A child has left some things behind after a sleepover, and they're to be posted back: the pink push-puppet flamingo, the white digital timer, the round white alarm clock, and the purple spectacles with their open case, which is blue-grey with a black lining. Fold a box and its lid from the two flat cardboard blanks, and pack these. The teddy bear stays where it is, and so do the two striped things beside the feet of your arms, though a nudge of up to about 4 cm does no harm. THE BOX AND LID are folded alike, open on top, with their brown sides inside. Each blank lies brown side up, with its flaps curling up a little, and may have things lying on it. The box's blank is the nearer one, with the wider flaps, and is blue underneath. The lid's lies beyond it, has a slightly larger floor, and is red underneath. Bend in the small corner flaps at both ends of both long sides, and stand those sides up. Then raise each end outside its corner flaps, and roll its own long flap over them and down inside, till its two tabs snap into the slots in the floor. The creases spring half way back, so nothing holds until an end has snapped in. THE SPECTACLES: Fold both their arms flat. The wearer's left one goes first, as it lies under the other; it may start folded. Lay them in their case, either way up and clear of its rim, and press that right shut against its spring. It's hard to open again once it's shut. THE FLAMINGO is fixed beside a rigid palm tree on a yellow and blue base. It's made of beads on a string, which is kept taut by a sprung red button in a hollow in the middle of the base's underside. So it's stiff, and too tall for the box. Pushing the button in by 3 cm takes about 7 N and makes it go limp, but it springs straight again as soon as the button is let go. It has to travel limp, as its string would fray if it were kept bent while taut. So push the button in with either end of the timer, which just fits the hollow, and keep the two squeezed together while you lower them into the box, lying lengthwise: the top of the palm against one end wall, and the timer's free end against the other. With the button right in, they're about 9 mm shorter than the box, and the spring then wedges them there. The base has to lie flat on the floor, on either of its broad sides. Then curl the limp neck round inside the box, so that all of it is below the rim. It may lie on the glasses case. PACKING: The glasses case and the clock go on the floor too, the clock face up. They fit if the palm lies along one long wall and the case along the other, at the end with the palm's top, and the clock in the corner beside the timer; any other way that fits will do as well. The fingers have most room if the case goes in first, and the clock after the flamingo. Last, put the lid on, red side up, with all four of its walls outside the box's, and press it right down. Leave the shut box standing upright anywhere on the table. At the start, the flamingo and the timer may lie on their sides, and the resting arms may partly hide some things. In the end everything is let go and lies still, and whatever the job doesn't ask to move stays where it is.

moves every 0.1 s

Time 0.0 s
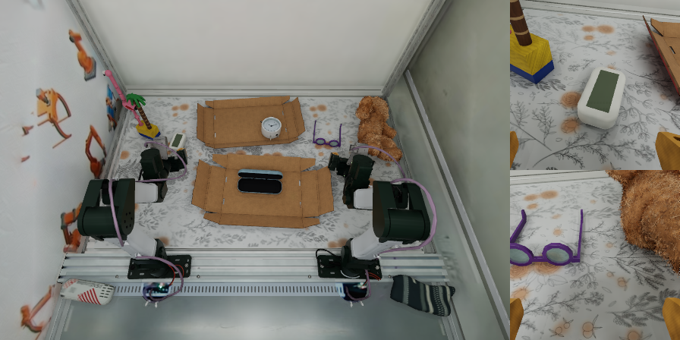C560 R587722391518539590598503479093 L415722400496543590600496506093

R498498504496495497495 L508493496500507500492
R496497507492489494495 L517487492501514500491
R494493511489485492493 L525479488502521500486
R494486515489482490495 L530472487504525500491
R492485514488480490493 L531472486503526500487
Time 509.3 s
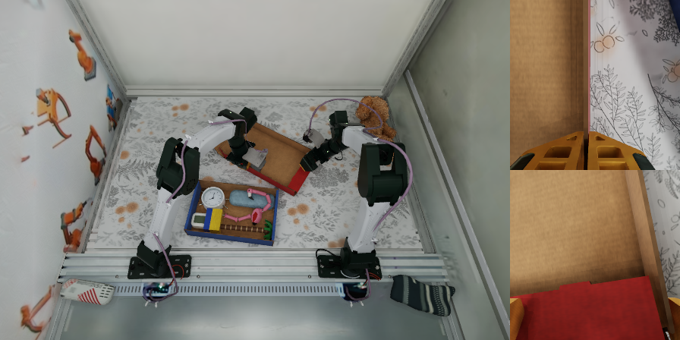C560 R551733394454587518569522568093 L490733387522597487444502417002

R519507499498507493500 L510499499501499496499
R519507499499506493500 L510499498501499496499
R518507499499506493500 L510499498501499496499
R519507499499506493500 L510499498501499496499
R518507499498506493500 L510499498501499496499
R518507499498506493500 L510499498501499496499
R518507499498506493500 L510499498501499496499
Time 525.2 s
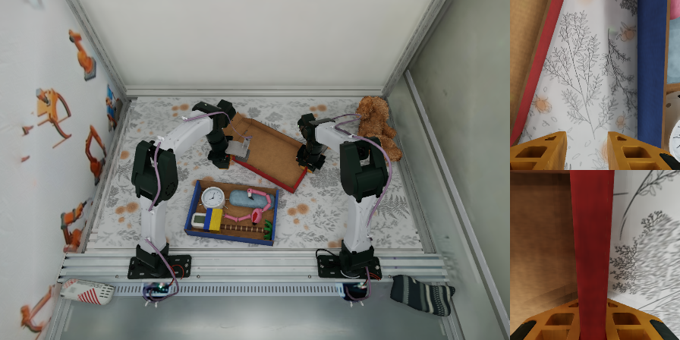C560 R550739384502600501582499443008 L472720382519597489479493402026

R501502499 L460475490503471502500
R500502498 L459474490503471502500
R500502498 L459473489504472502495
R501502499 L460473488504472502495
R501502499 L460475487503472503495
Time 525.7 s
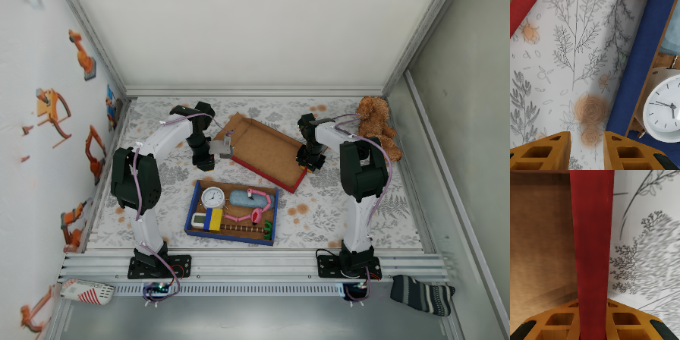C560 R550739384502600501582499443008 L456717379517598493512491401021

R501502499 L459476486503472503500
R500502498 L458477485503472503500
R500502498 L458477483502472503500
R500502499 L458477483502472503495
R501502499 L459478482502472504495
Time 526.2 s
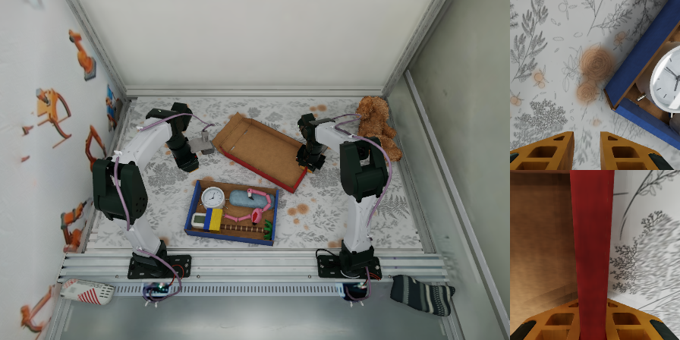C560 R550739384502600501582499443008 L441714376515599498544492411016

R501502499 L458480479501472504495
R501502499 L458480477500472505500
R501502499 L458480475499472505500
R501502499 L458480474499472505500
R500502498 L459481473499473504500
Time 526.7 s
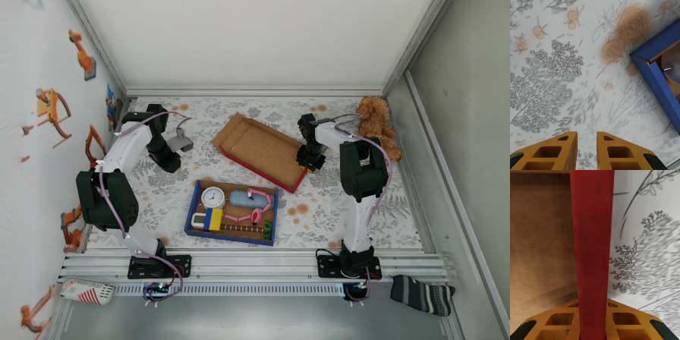C560 R550739384502600501582499443008 L425711373510599501572494431012

R500502498 L459482472498473504500
R500502499 L460482472498473505500
R501502499 L461482472498473505500
R501502499 L474484475499481504500
L476484476499482504494
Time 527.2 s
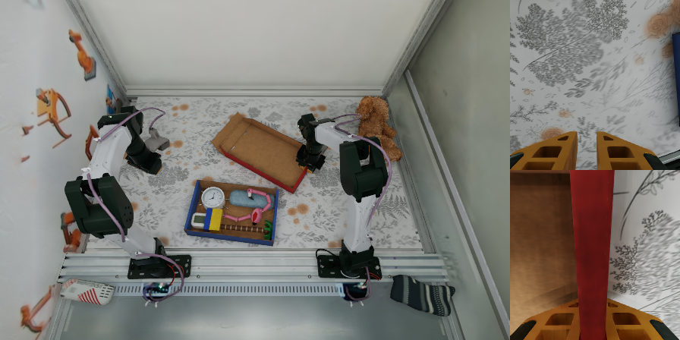C560 R550739384502600501582499443008 L411709369506600500589495455010

L478484476500483504494
L477484476500483504500
L484484479501487503500
L487485480500489503496
L489485481500490503500
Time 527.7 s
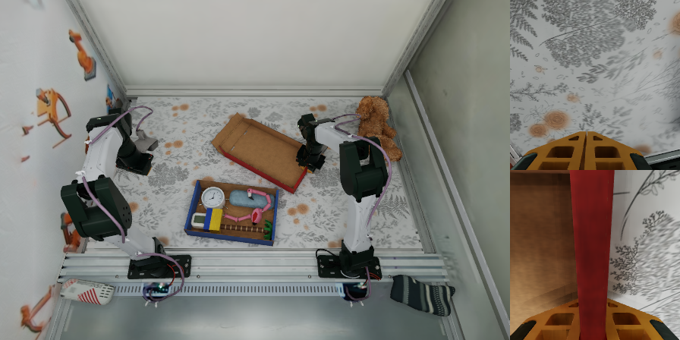C560 R550740384502600501582499443008 L404708367504600500595496469000

L488485481500489503500
L488484482501490503500
L490484484501491503500
L490483484502491503500
L490483485502491503500
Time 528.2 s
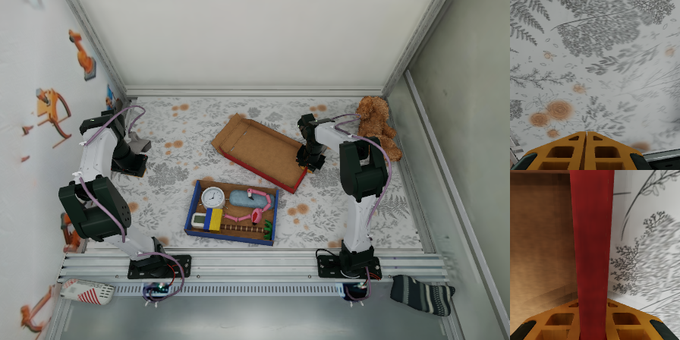C560 R550740384502600501583499444008 L400708365504600498597496478000

L491483486502492503500
L494483487502494503500
L497482488502496503500
L498482489503497503500
L498482489503497503500
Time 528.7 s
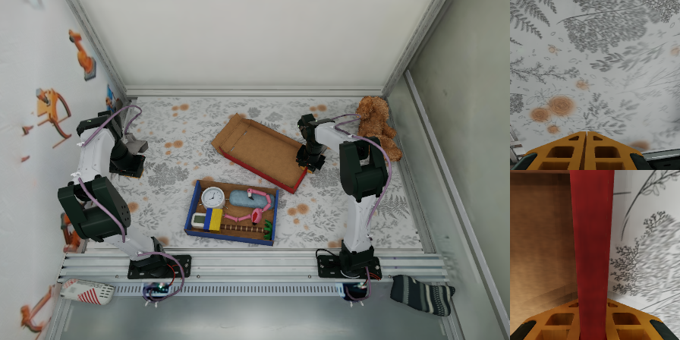C560 R550740384502600501583499444008 L398708364504600497598496481000

L498483489503497503500
L498483489503497503500
L498483489503497503500
L498483490503497503500
L498482490503497503500
L499484491503498503500
L499486492503498503500
L499486493503498503500
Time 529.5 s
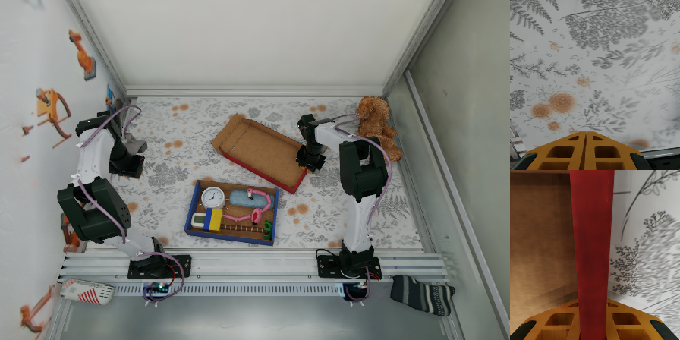C560 R550740384502600501583499444008 L398707363503600497598497482000

L499486493503498502500
L499487493503498502500
L499487493503498502500
L499487493503498502500
L499487493503498502500
L499487493503498502500
L500489494
L500493496
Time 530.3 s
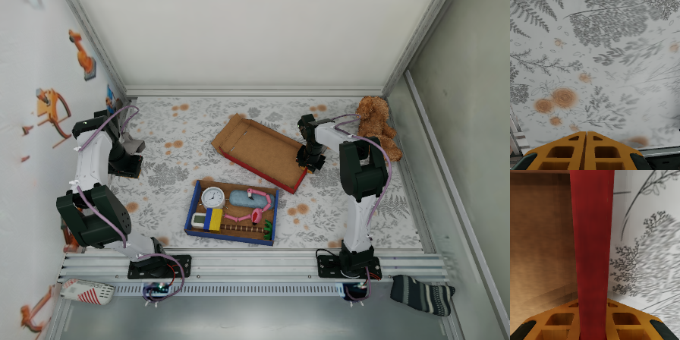C560 R550740384502600501583499444008 L398704361501600500599499483000

L500498499
hold
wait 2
R502481501500500501493
R504462503
R504444504501500503493
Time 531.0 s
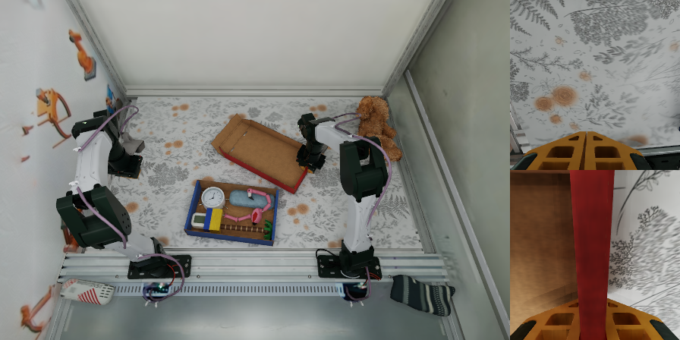C560 R550737384502600498583497444008 L398703361501600500599499484000

R504430507502500504493
R504423507503500505493
R503418505504500506493
R490435490504496506493
R479454473504491506493
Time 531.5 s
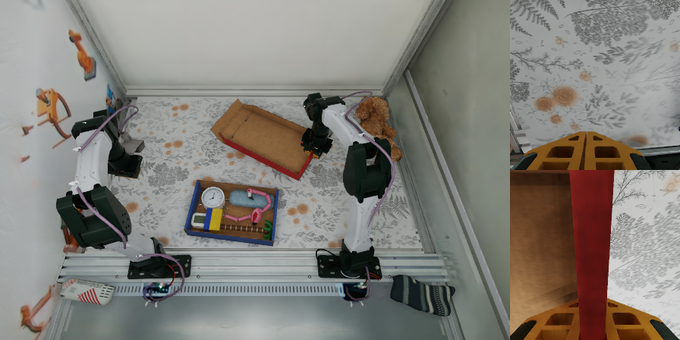C560 R552718387502600500583498444008 L398703361501600501599499484000

R471470462502488505493
R472479469502489505493
R471482473504489505493
R471483473505489506493
R468481470506488506493
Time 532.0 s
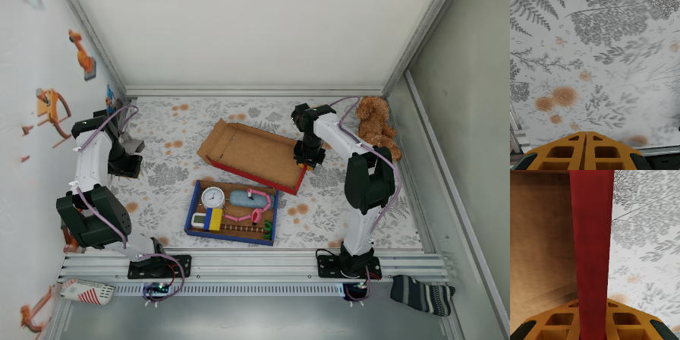C560 R543717372504600495590494457008 L398703361501600501599499484000

R472479483508491507493
R470480484508491508493
R469482482508491508493
R466483475507489508493
R470482482507492508493
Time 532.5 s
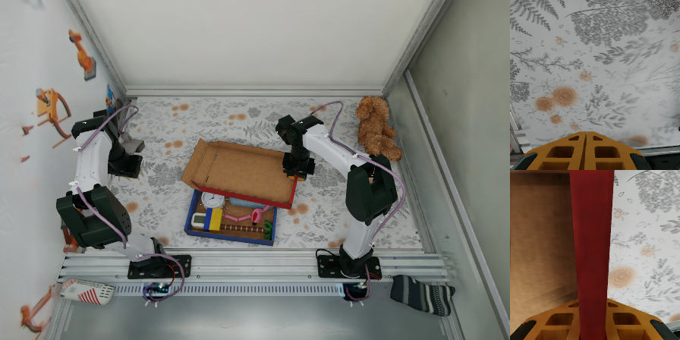C560 R533716362504600496596495473008 L398703361501600501599499484000

R470482483507493509493
R471484482507494509493
R471485480506494509493
R470484481506493509493
R477483491506497509493
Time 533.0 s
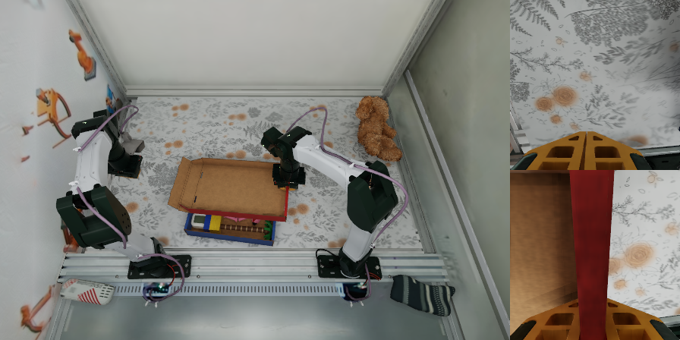C560 R525715353504600497599495485008 L398703361501600501599499484000

R484490498506500509493
R488495502505502509493
R489498503505502509493
R488496504506501509493
R487495505506501509493
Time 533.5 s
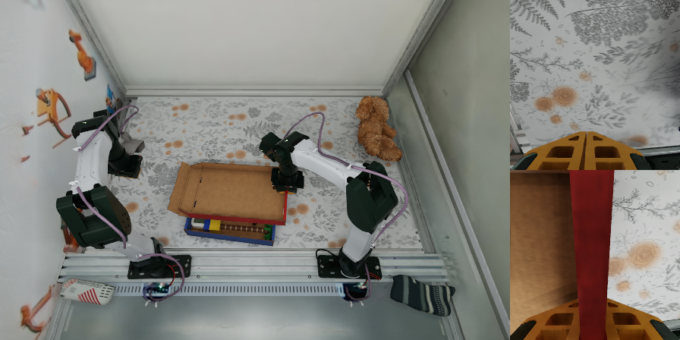C560 R525719352505600497599495485008 L398704361501600500599499484000

R487495506506501509493
R487495505506501509493
R488496504505501509493
R488494504505501508493
R488490504504501508493
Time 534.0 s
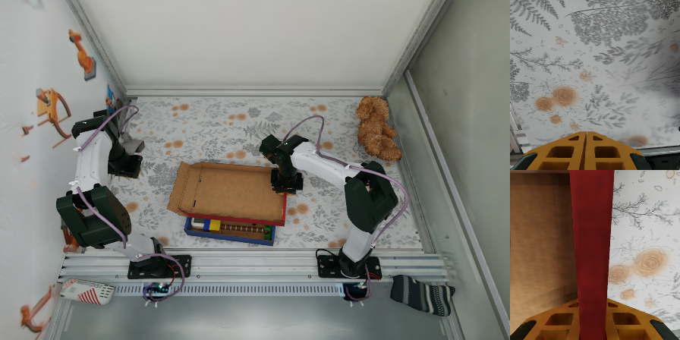C560 R525722352503600499599496485008 L398704361501600500599499484000

R489488504504501508493
R489488503504501508493
R489488503504501508493
R489488503504501508493
R489488503504501508493
R489488503504501508493
R490489503504501507493
R492491502503501505493
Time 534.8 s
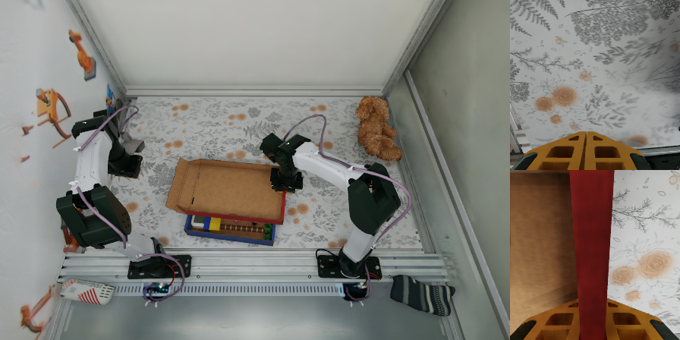C560 R523720353500600502599501484008 L398704361501600500599499484000

R494495501501500504493
R496497500
R496498500
R496498501
R497498501
R497498500
R497498500
R497498501
R497497501
R497497501
R497497501
R497497501
R497497501
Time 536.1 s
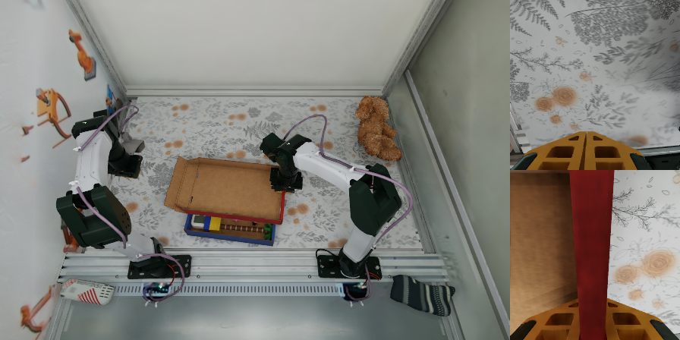C560 R523719353498600502599502484008 L398704361501600500599499484000

R497497501
R498497501
R498498501
R499498501
R499499501
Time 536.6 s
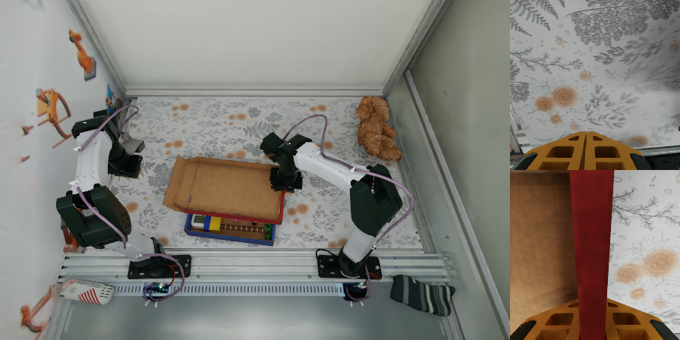C560 R522719353497600502599503484008 L398704361501600500599499484000

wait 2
R499502501 L511502490
R499504501500500499493 L522503480
R500507501 L532505470500501500500
R500507500 L528501474
R500510500500500497493 L526500474
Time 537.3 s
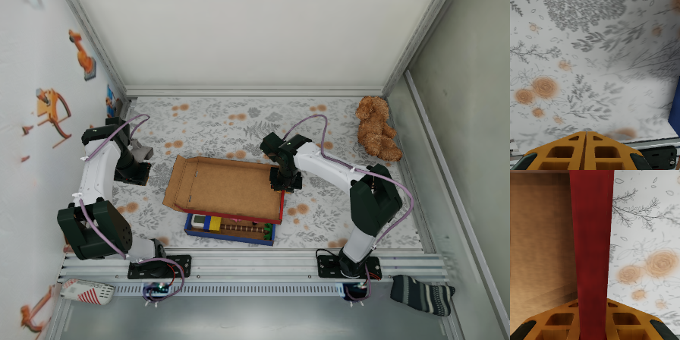C560 R522719353497600503599504484008 L406704355501600500598499482000

R501512499499500497493 L527504471
R502514499499500496493 L533507464
R502514499499500496493 L525504471
R502515499499501496493 L524504470499497500500
R502517499498501495493 L526506467498496500500
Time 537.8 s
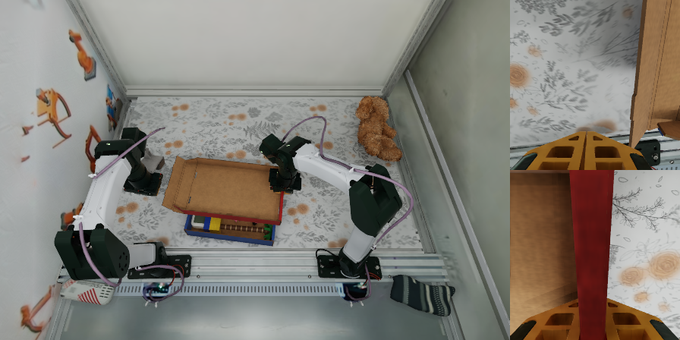C560 R521720353496600503599504484008 L416705346501600502598500480000

R502518500498501495493 L530508462497497499500
R503517500498501495493 L523506467498496500500
R503517500498500495493 L518505470498495500500
R504516499498500494493 L516506473497495500500
R504515499498500494493 L514507474497496500500
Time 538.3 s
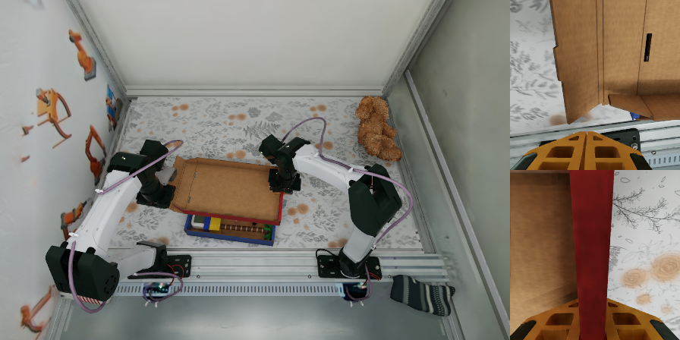C560 R521721353496600503599505484008 L426706337501600502598499480000

R504515499498500494493 L512506477497496500500
R504515500498501494493 L509506479498496500500
R505515500498501494493 L507506481498497500500
R505515500498501494493 L505506482498497500500
R505515500498500494493 L504505483498497501500
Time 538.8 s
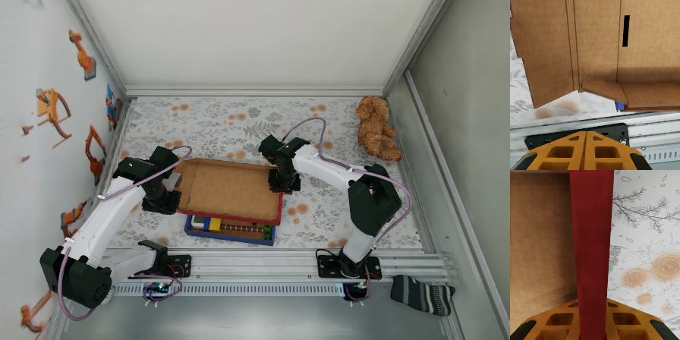C560 R521721353496600503599504484008 L431706332501600502598499482000

R505515500498500494493 L504505484497498501500
R505515500498500494493 L504506484497498501500
R505515500498500494493 L501506485498498501500
R505515500498500494493 L499506487
R504512500498500495493 L497505489
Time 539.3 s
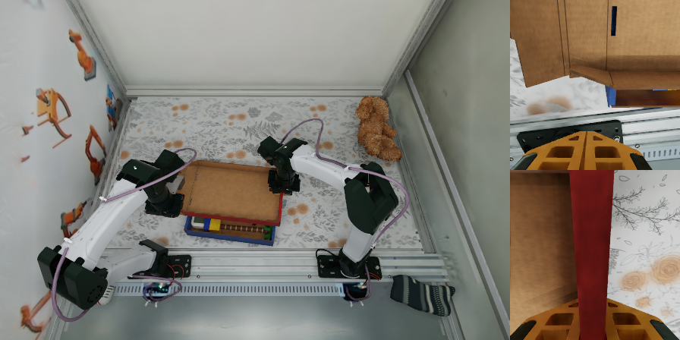C560 R521724353499600502599502484008 L433706330501600501599499483000

R503506500 L497505490
R502502500 L497505490
R502501500 L497505490
R502501500 L496505490
R502501500 L496505490
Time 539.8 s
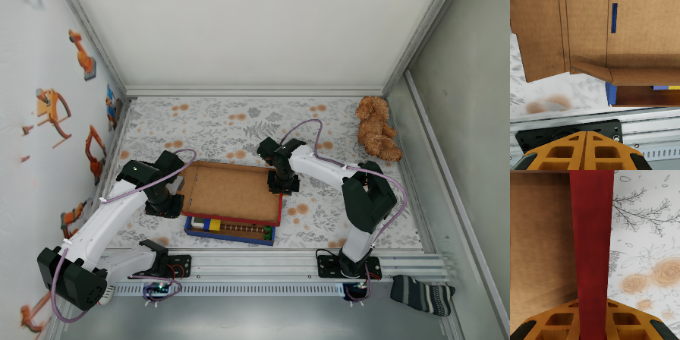C560 R521725353499600502599501484008 L432707330501600501599499484000

R502501500 L497503492
R502501500 L498503494
R502501500 L498503494
R502501500 L498503494
R502501500 L498503495
R502501500 L498503495
R502501500 L498502495
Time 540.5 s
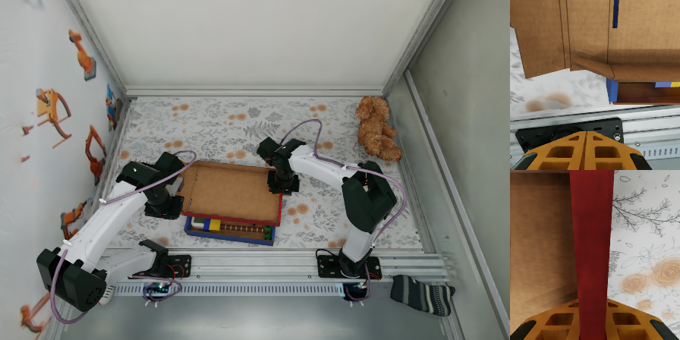C560 R521725353499600502599501484008 L432707329501600500599499484000

R502501500 L498502496
R502501500 L498502496
R502501500 L498502496
R502501500 L498502496
R502501500 L498501496
R502501500 L499501497
R502501500
R502501500
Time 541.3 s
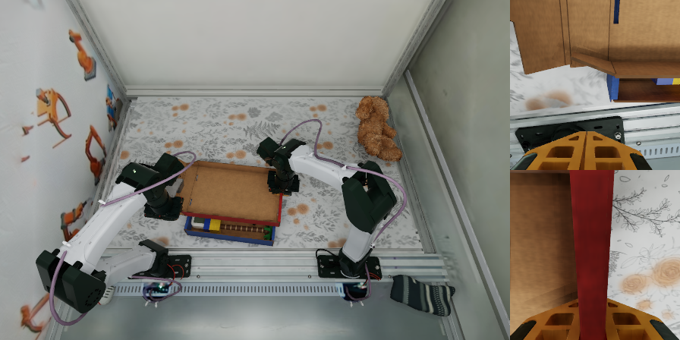C560 R521725353499600502599501484008 L432708328501600500599499483000

R502501500
R502501500
R502501500 L499514503
L500528506
R502501500 L501538510501499499500
L504540518504499498500
R502501500 L506526527506499497500
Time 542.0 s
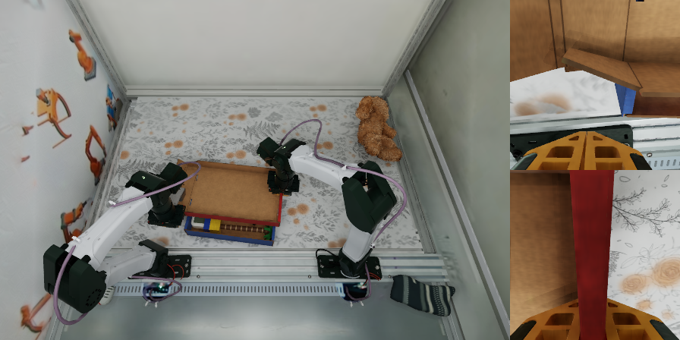C560 R521725353499600502599501484008 L431720326498600495599501485000

L507513532506500497500
L507503535507501497500
L506500534506502497500
L508497536506502497500
L510495540506502497500
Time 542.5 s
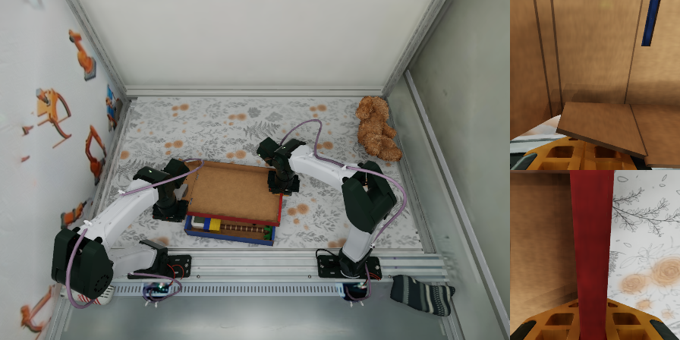C560 R522725353500600502598500482008 L432723332498600493599501486000

L516494541507502497500
L521493544508502497500
R499501500500497501493 L519482539509501496500
R498501499499496501493 L515471535510501496500
R497500499499495502493 L512462530511500495500
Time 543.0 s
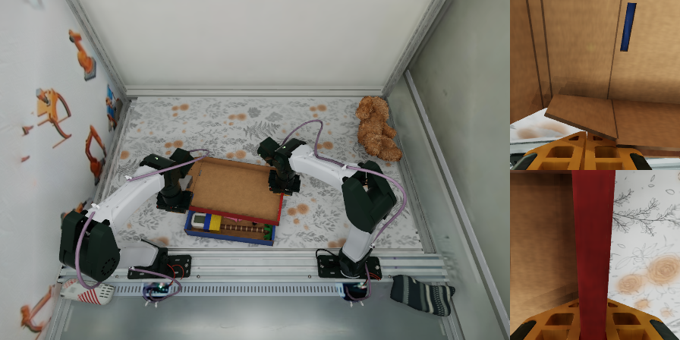C560 R523725354502600502598499478008 L435718338497600493599501484000

R497501498499494502493 L509459523509500496500
R497501498499494502493 L506471531506499497500
R497501498499496502493 L502484535
R497500498499496502493 L501495538
R497500498499496502493 L500499543
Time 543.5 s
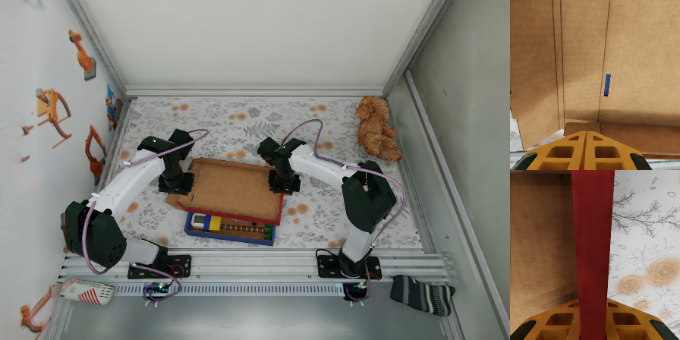C560 R523725354502600503598499480008 L437710350500600498599500486000

R497501498499496502493 L501497548
R497500498499497502493 L502495548503502499500
R497501498499497502493 L502496550503503499500
R497501498499497502493 L502497551503503499500
R497500498499497502493 L501498549503502499500
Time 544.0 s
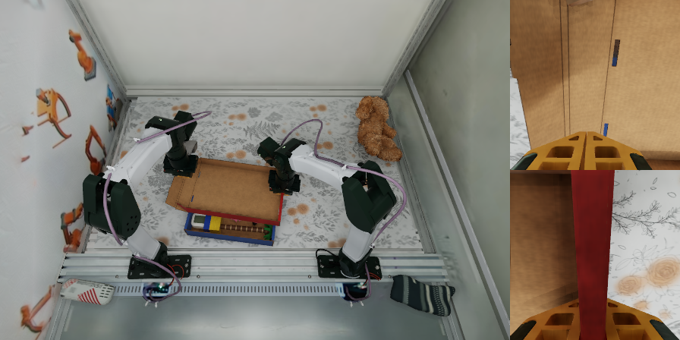C560 R523725354502600503598499481008 L439710366500600498599500486000

R497501497499497502493 L500499548502502499500
R497501498499497502493 L499499546502502499500
R497500498499497502493 L498500545
R497501498499497502493 L497501530
R497501498499497502493 L497501524
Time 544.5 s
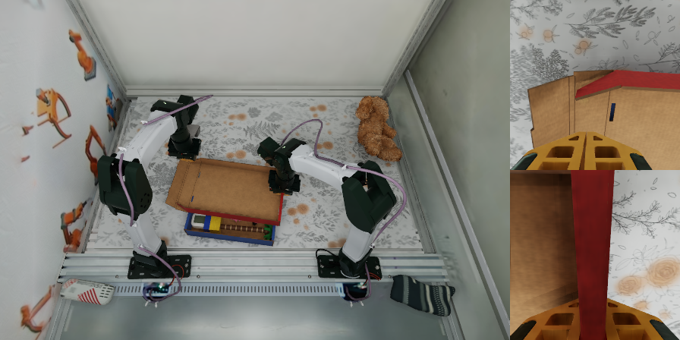C560 R523725354502600503598499481008 L440710381501600500599499487000

R497501498499497502493 L497501522
R497500498499497502493 L497501525
R497500498499497502493 L497503522
R497501498 L496503518
R497500498 L496502516
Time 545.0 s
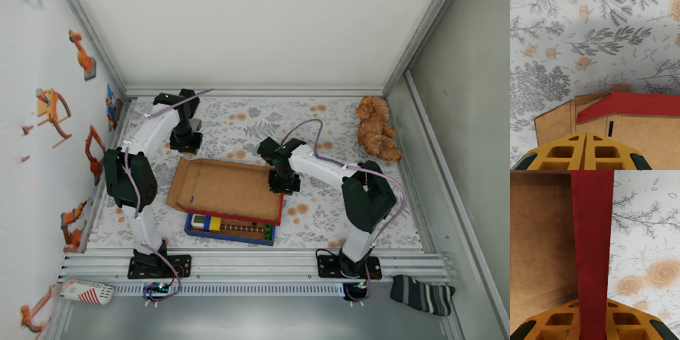C560 R523725354502600503598499482008 L441709387501600500599499486000

R497500497 L496502516
R497500497 L496503516
R497500497 L496504516
R497500498 L496504514
R497500498 L496504511
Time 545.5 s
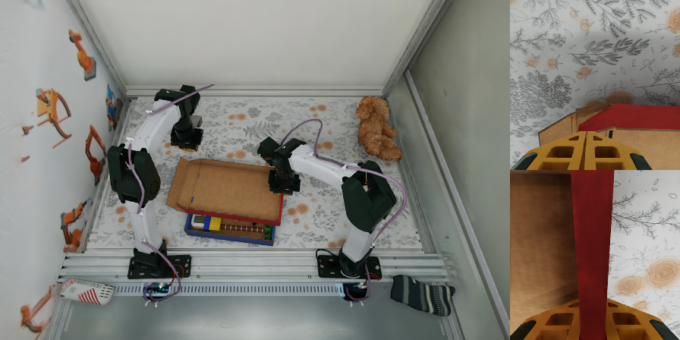C560 R523725354502600503598499482008 L441709390501600500599499486000

R497500497 L496504508
R497500497 L496504508
R497500498 L496504508
R497500498 L496504508
R497500497 L496504508
R497500497 L496504508
R497500497 L496504508
R497500497 L496504508
R497500498 L496504508
R497500497 L497504507
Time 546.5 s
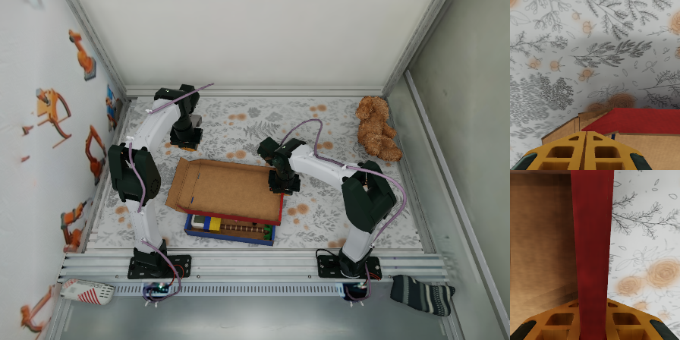C560 R523725354502600503598499482008 L440710391500600500599499486000

R497500497 L498502504
R497500498 L500500502
R497500498 L501499502
R497500497
R497500497
